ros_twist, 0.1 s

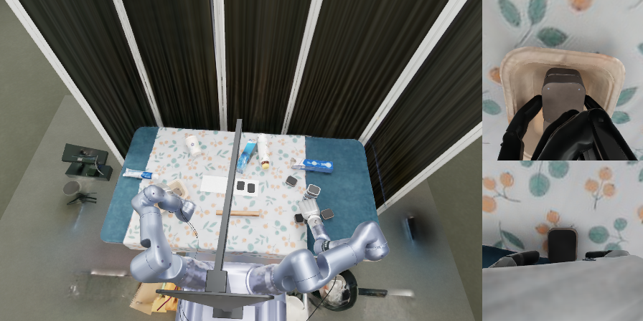R 339 -315 63, -4 20 -98, 98 20 1, 56, tips -15 86 129, -25 132 142, -30 80 93, -38 85 71, -52 85 59. L 380 389 38, 9 -10 -99, 72 70 0, 46, tips 23 89 122, 42 128 137, 34 78 80, 43 82 63, 56 84 49. Camera -140 -34 1329, 52 3 -86, 7 -100 1

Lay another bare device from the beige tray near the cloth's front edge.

right_twist: {linear: {x: 0.004, y: 0.090, z: -0.012}, angular: {x: 0.58, y: 0.15, z: -0.16}}
right_gripper: {position: 0.062}
right_thumb: {thumb_x: 0.000, thumb_y: 0.000, thumb_z: 0.000}
right_index: {index_x: 0.000, index_y: 0.000, index_z: 0.000}
right_middle: {middle_x: 0.000, middle_y: 0.000, middle_z: 0.000}
right_ring: {ring_x: 0.000, ring_y: 0.000, ring_z: 0.000}
right_little: {little_x: 0.000, little_y: 0.000, little_z: 0.000}
left_twist: {linear: {x: 0.000, y: -0.002, z: 0.044}, angular: {x: 0.00, y: 0.00, z: 0.00}}
left_gripper: {position: 0.031}
left_thumb: {thumb_x: 0.000, thumb_y: 0.000, thumb_z: 0.000}
left_index: {index_x: 0.000, index_y: 0.000, index_z: 0.000}
left_middle: {middle_x: 0.000, middle_y: 0.000, middle_z: 0.000}
left_ring: {ring_x: 0.000, ring_y: 0.000, ring_z: 0.000}
left_little: {little_x: 0.000, little_y: 0.000, little_z: 0.000}
